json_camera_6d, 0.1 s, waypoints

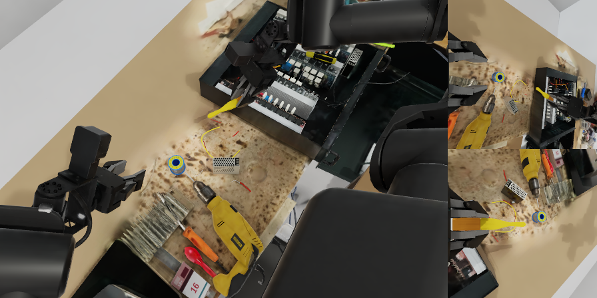R 42 -135 804, -44 61 66, -51 -78 37, 22. L -197 49 629, 28 -23 93, 90 39 -18, 41. Camera 819, 0 -43 -91
{"right": {"position": [0.042, -0.135, 0.804], "rotation": [-0.738, 0.168, -0.653, -0.507, -0.777, 0.373], "gripper": 0.022}, "left": {"position": [-0.197, 0.049, 0.629], "rotation": [0.324, -0.891, -0.318, 0.903, 0.392, -0.179], "gripper": 0.041}}

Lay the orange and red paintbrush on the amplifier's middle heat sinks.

{"right": {"position": [0.117, -0.165, 0.815], "rotation": [-0.810, -0.036, -0.585, -0.260, -0.872, 0.414], "gripper": 0.000}, "left": {"position": [-0.197, 0.049, 0.628], "rotation": [0.324, -0.893, -0.312, 0.905, 0.389, -0.175], "gripper": 0.042}}
